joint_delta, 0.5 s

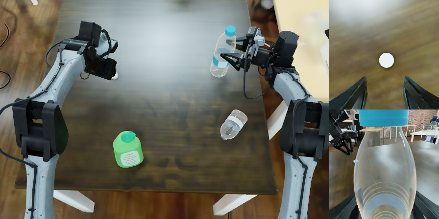R joints -5 151 118 17 -73 -15, 619 -200 140, 36 93 -8, 93 -36 0, 60. L joints -8 141 127 -53 5 10, 566 216 68, 38 -15 -92, -33 -94 1, 49. Camera 2 1 883, 45 1 -89, 3 -100 1

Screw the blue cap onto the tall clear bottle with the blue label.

R503509502478491492489 L500500500499500499501
